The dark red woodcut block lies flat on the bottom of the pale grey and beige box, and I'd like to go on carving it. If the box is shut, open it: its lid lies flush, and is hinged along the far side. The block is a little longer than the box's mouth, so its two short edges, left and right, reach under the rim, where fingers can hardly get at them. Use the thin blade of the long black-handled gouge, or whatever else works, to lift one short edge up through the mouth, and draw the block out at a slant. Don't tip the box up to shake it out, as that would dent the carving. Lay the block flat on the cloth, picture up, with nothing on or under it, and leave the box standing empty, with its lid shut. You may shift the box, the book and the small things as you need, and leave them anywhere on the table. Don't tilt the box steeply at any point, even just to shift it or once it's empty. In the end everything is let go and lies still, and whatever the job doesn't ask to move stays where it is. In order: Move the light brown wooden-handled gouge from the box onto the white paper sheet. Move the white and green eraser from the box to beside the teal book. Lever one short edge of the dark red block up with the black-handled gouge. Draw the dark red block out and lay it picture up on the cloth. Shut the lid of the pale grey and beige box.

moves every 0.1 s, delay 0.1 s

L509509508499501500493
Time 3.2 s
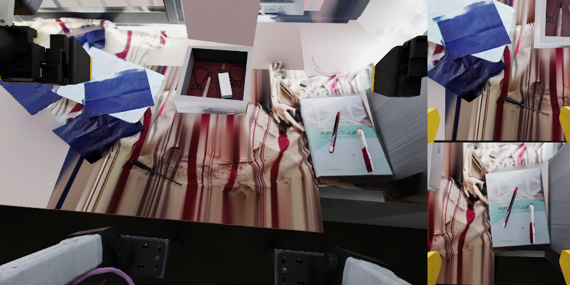C566 R570565302502588547600501495093 L434563311501587549600502493093

L517519516498502500493
L523526522497502500495
L525528527498501500491
L523527529499499501492
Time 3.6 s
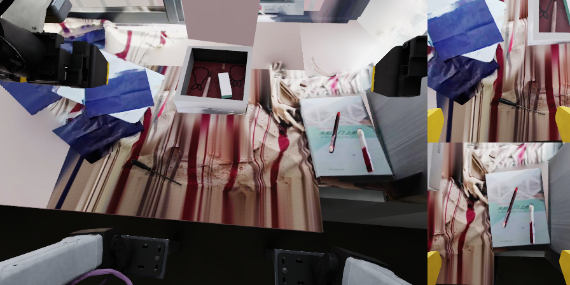C566 R570565302502588547600501495093 L439569314504589544599501489085

L522525530500498501500
L522525530500498501492
L522525530500498500492
L523525529500499500495
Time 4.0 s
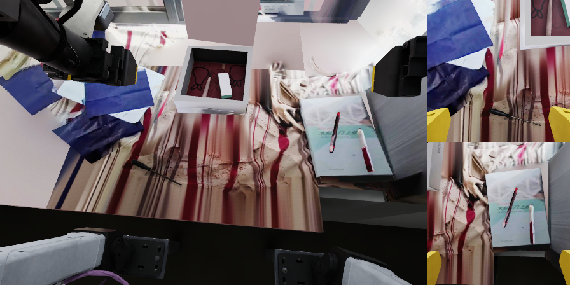C566 R570565302502588547600501495093 L448580323505591540599501486072

L524526529500499500492
L525527529500499501492
L525527529500500501495
L525527528499500501491
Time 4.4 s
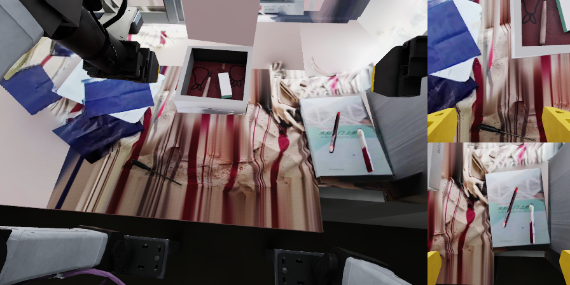C566 R570565302502588547600501495093 L456587330506592538599500485064

L524528528499500501492
L524526528499500500500
L525523530500500500492
L527520531501500500492
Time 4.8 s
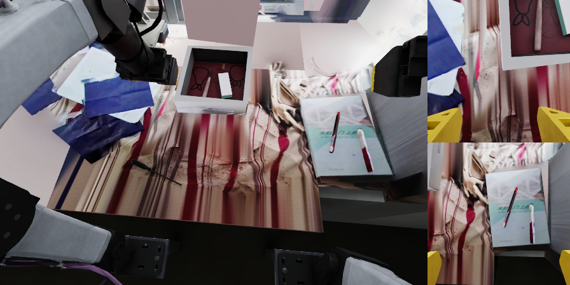C566 R570565302502588547600501495093 L463599336506594532598500482055

L528517533503500500495
L528517532502500500495
L528519532501500500495
L524515529
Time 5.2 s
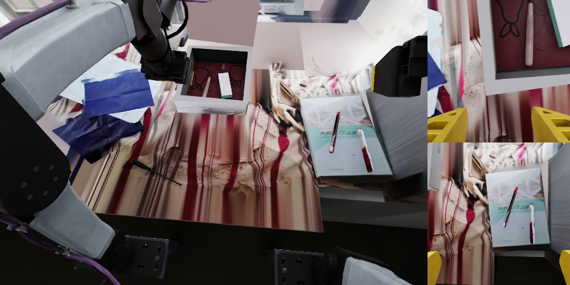C566 R570565302502588547600501495093 L471608344506595530598500480046

L524517527500499500500
L523517525499498501500
L520514523
L517515517499498501500
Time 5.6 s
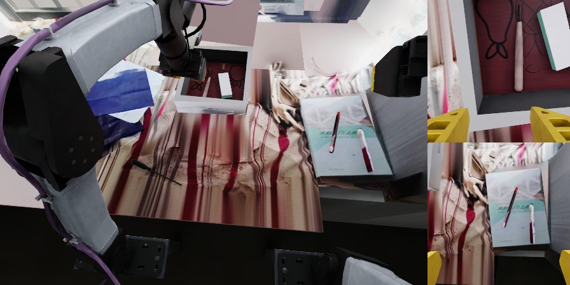C566 R570565302502588547600501495093 L478615352507596528598499480045

L514513513498499502500
L513510513
L512509511
L509509505497499502500
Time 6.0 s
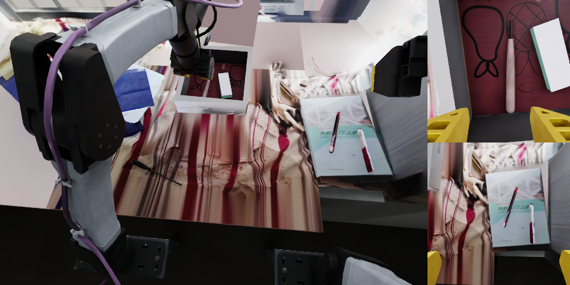C566 R570565302502588547600501495093 L483620357507596528598499480045

L507508504497499502495
L506507503497499502495
L505508501497499502500
L506508501497499502500
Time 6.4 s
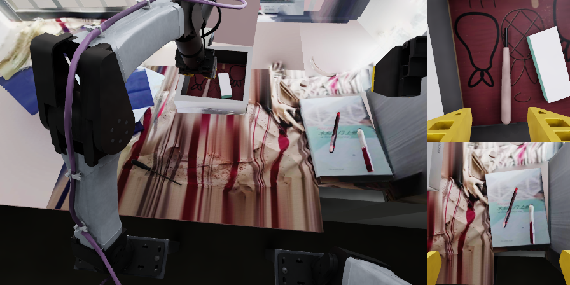C566 R570565302502588547600501495093 L485622360507596527598499480041

L507508501496499502500
L505506500497499502500
L503504498497499502500
L502503496497499502500
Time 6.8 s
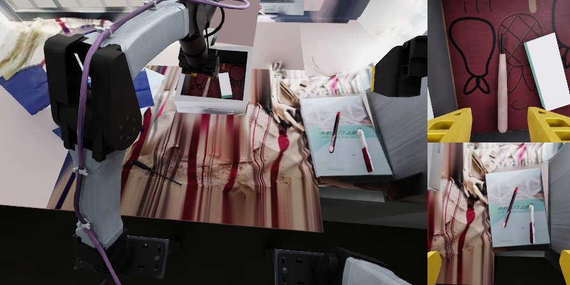C566 R570565302502588547600501495093 L486623361507596527598499481041

L501503496497499502500
L501503497498500502500
L502503497498500502500
L502503497498500502500
L502503497498500502500
L502503497498500502500
L502503497498500502500
L501503497498500502500
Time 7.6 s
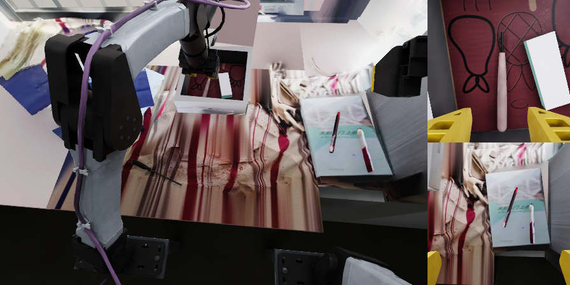C566 R570565302502588547600501495093 L487624361506596526598499481041

L500502498
L498501499
L498499500
hold
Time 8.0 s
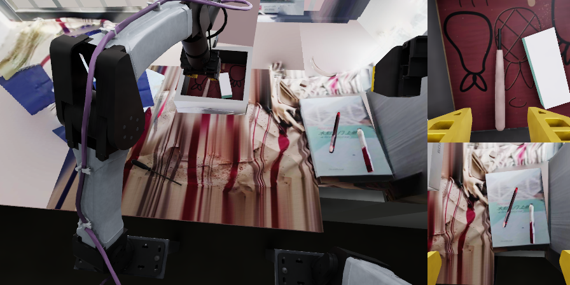C566 R570565302502588547600501495093 L487624360505597525598500480041

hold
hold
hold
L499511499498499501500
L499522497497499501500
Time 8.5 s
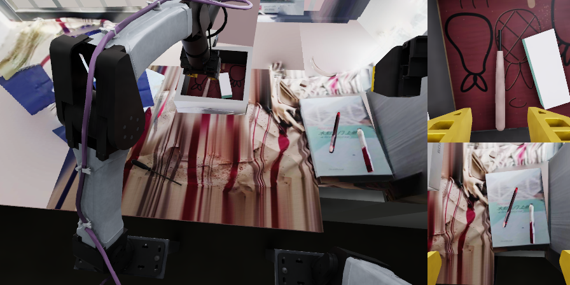C566 R570565302502588547600501495093 L487624361505597525598500481041

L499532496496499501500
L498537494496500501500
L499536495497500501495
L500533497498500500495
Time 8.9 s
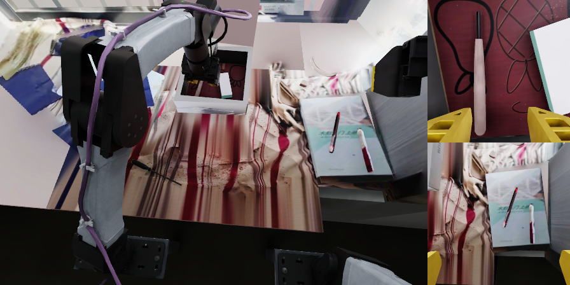C566 R570565302502588547600501495093 L487631359503598520598501481040

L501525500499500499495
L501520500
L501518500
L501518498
